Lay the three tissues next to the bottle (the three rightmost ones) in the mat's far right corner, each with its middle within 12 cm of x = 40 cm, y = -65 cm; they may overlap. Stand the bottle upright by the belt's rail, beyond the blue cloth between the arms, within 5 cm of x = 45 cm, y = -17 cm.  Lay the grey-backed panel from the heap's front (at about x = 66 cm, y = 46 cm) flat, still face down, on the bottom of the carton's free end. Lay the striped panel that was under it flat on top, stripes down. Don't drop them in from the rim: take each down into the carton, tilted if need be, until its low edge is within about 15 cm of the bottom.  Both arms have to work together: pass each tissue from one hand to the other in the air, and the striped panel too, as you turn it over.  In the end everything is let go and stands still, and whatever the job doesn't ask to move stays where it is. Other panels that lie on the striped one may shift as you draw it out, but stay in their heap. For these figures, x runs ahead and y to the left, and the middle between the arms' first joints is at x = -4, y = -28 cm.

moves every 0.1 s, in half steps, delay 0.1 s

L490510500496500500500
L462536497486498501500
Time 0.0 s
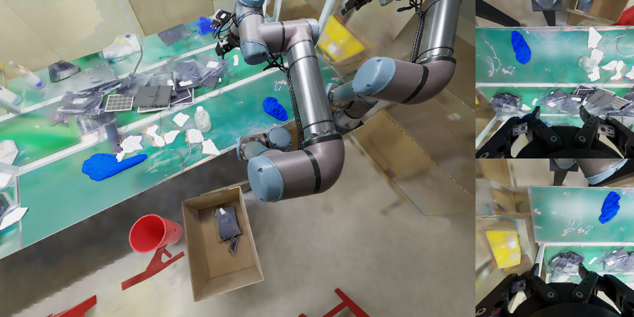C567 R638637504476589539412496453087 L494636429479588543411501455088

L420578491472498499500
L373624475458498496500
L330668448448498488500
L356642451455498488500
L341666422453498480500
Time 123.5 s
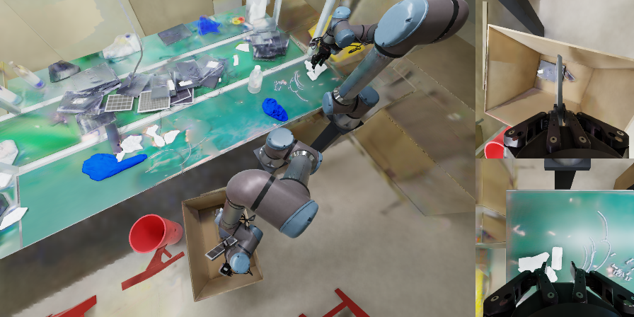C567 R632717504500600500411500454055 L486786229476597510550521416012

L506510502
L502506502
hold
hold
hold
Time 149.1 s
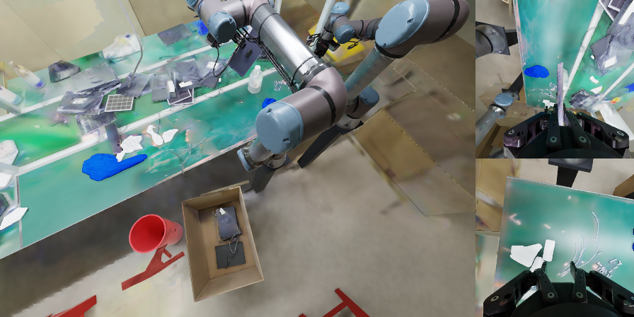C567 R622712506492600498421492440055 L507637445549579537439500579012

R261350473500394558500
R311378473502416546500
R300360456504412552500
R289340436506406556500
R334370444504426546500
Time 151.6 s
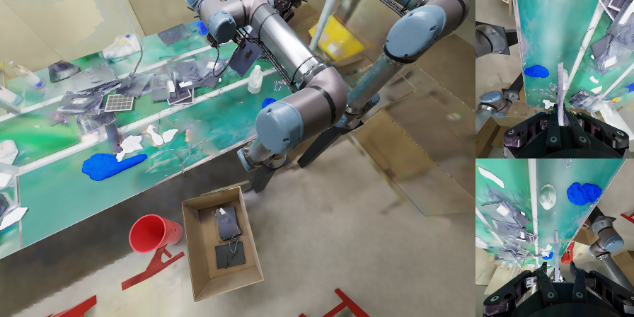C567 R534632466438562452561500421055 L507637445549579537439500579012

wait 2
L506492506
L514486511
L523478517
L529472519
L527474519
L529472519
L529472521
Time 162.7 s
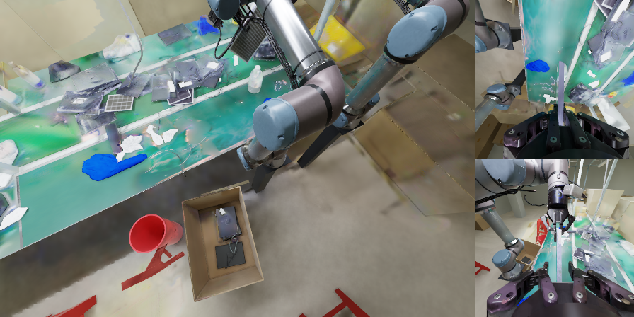C567 R533616464437561452439500580048 L511620447549579537439500579012

R510490510
R510490508
R508492508
R508494508
R506494506
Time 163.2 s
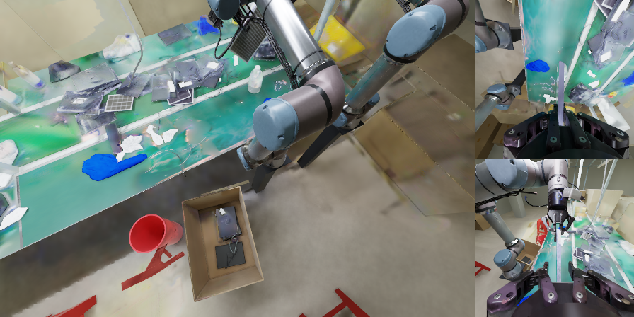C567 R534615465437561452439500580048 L511620447549579537439500579012

R506494506
R506496506
R506496506
R506496506
R506496506
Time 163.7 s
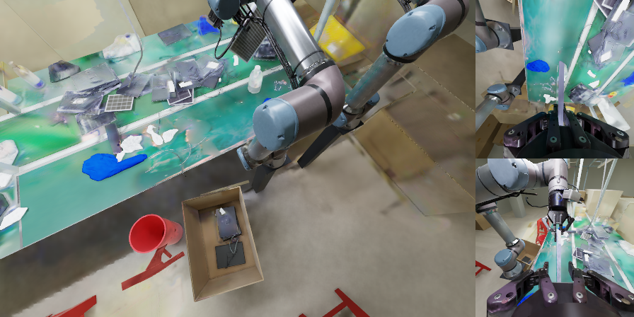C567 R535614466437561452439500580048 L511620447549579537439500579012

R506496506
R506496506
R506496506
R506496506
R504496506
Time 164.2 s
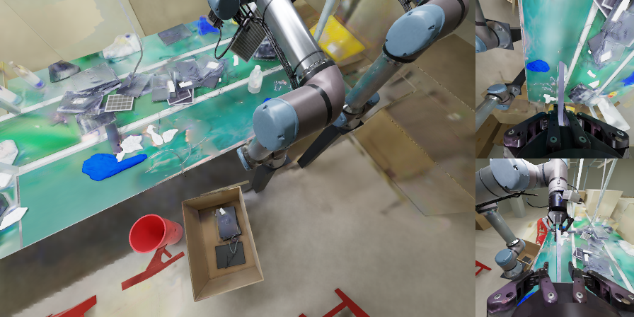C567 R536613466437561452440500580048 L511620447549579537439500579012

R502498504
hold
hold
hold
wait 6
L492504496500498500490
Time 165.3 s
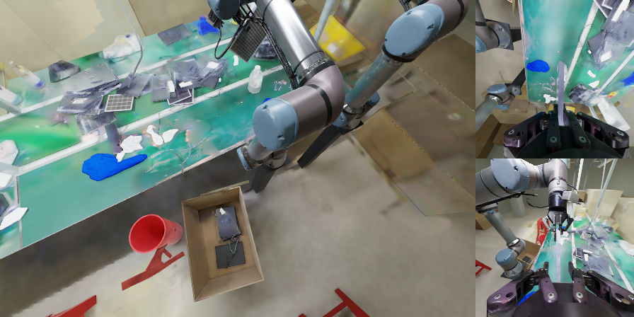C567 R536613467437562452439500580048 L511620447549579537439500579012

L472514489496490500490
L439528474492478498490
L400546456488464498490
L359566431484448497490
L326586401480434495490
L301602366476420493490
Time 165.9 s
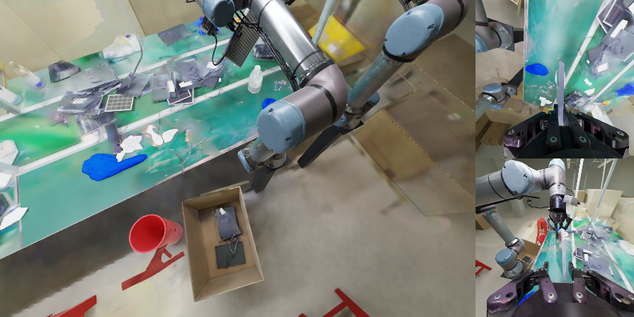C567 R536613467437562452439500580048 L497626441543581541427505568012

L340584386480434495490
L332594354478426493490
L329604320476418491490
L366584349480434493490
L361598309478422489490
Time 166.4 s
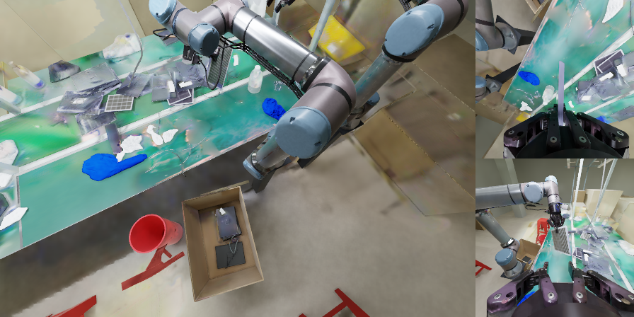C567 R536613467437562452439500580048 L471641419528585545407514533012

L367608273477412487490
L397588312482428489490
L403602274479418485490
L422610245479410483490
L444590290483428487490
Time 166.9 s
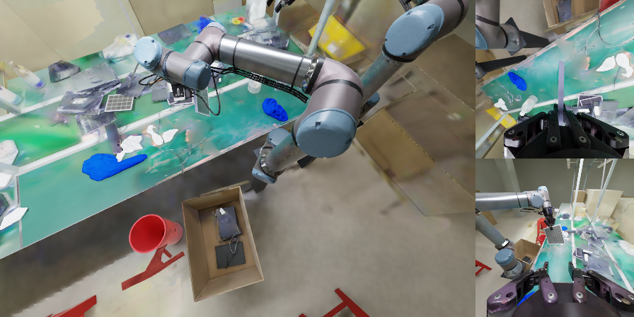C567 R536613467437562452439500580048 L455653392517588545402521496012

L461598261481420483490
L484604244481414481490
L494582294485432485490
L514588279485426483490
L531590277487424482490
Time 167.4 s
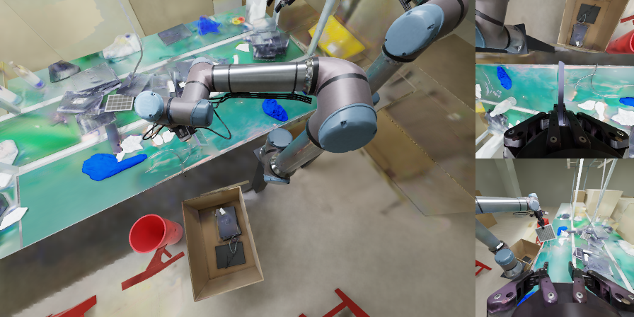C567 R536613467437562452439500580048 L449669354506591541417527452012

L549592272487420480490
L564590279489422480490
L571580305489428482490
L568566341491442484490
L556550386494456488490
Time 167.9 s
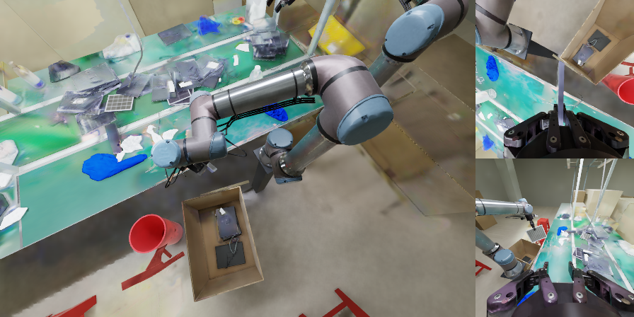C567 R536613467437562452439500580048 L455681324500593536441529424012

L537532427496472492490
L522520459498484496490
L511510480500492498490
L506506490
L502504496
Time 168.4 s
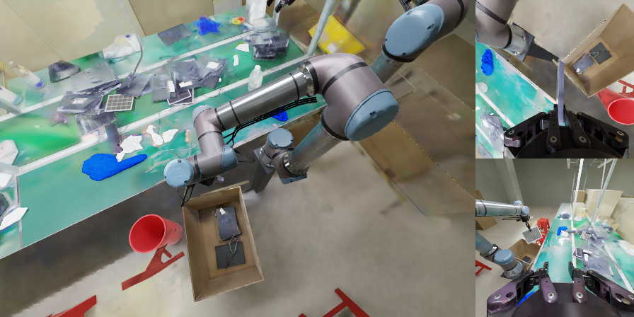C567 R536613467437562452439500580048 L461686313498594534455530416012

hold
hold
L496506494498498500490
L485524477496496496490
L468554449490492492490
L451592416484488489490
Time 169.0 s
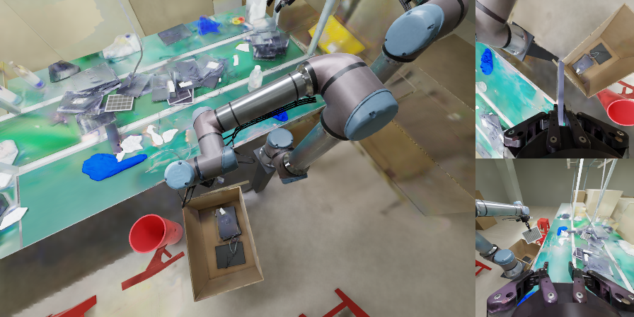C567 R536613467437562452439500580048 L461687312498594534456530415012

L435634380475482485490
L426676347469478479490
L443648372473482483490
L446678352469478481490
L456710336465476477490
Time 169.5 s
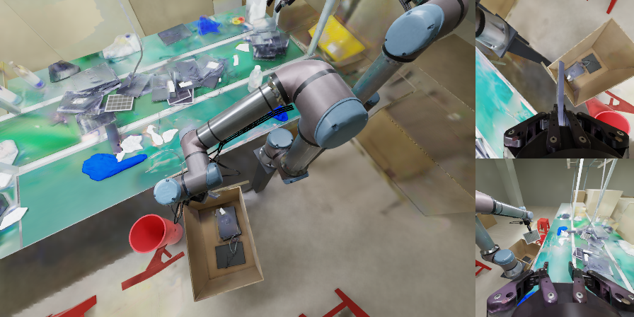C567 R536613467437562452439500580048 L452707295504597523466523409012

L467674365471480481490
L480710347467476479490
L498742334463474477490
L503698366469478481490
L522730353465476479490
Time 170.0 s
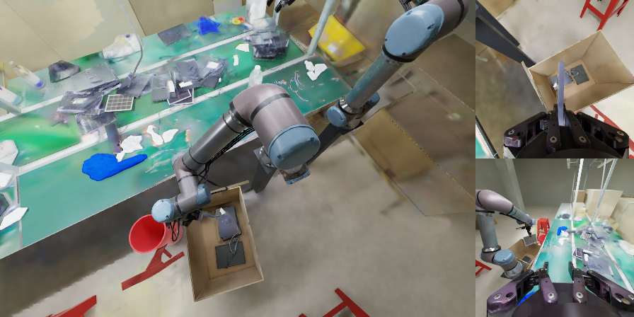C567 R536613467437562452439500580048 L448741270514599506480508402012

L522670393473482485490
L543704380469480481490
L565730375465478479490
L558688400471482483490
L580706397469480481490
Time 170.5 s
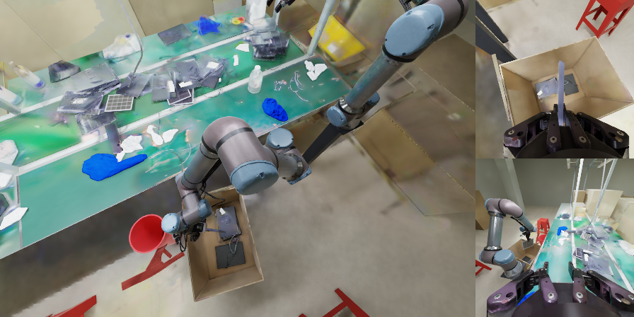C567 R536613467437562452439500580048 L452768253522597494490496401012

L594708404467480481490
L611712410467480481490
L615700422467482481490
L606670438471484485490
L584626457480488489490
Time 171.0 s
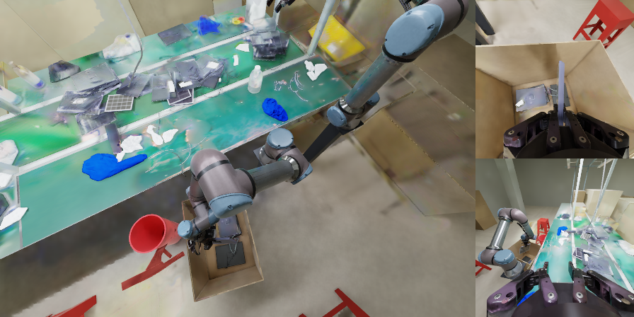C567 R536613467437562452439500580048 L466799239533592481499480402012

L555580472486492493490
L531546485492496496490
L516522491
L506510496
L502504496
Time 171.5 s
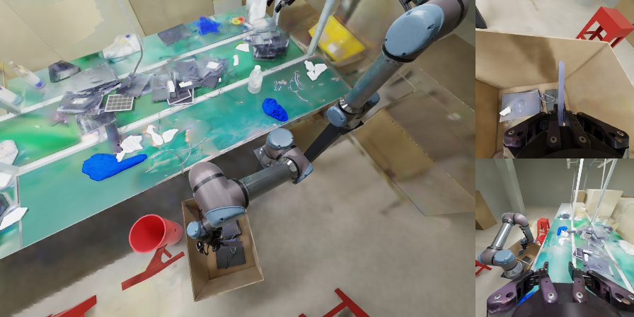C567 R536613467437562452439500580048 L475812235537590476502473404012

hold
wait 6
L496510494
L485538475496500504490
L470582447490502510490
L461634415483502517490
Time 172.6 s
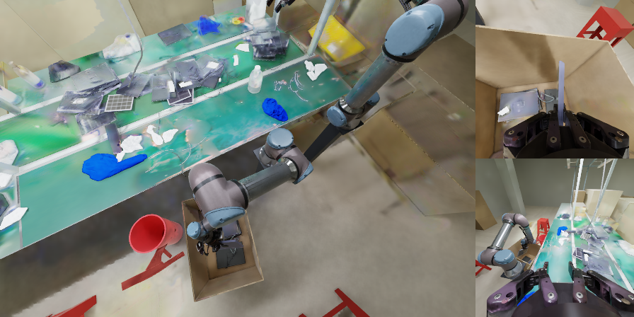C567 R536613467437562452439500580048 L474814234537590475502472404012

L458682390475504523490
L469722373469504529490
L480682401475502523490
L502698402471502525490
L527706411469502525490
